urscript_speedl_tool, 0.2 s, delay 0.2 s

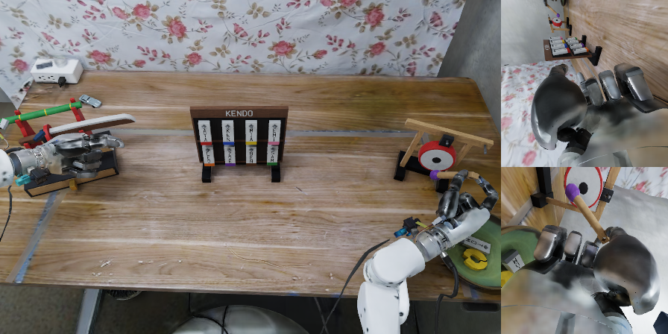R 480 689 462, 30 -44 84, -92 -37 13, 17, tips 32 -145 243, 32 -171 242, 29 -143 144, 51 -138 138, 63 -148 117. L -300 683 538, 100 7 -4, -3 78 63, 27, tips -44 150 229, -41 187 228, -14 157 133, 6 160 130, 24 168 117. Camera 877, 0 82 57, 100 0 0

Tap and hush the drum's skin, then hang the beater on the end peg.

speedl(in_tool([0.012, -0.009, 0.022, 0.00, 0.00, 0.00]), a=5) # right
rq_move(255) # right
set_thumb([0.000, 0.000, 0.000]) # right
set_index([0.000, 0.000, 0.000]) # right
set_middle([0.000, 0.000, 0.000]) # right
set_ring([0.000, 0.000, 0.000]) # right
set_little([0.000, 0.000, 0.000]) # right
speedl(in_tool([0.000, 0.000, 0.000, 0.00, 0.00, 0.00]), a=5) # left
rq_move(174) # left
set_thumb([0.000, 0.000, 0.000]) # left
set_index([0.000, 0.000, 0.000]) # left
set_middle([0.000, 0.000, 0.000]) # left
set_ring([0.000, 0.000, 0.000]) # left
set_little([0.000, 0.000, 0.000]) # left
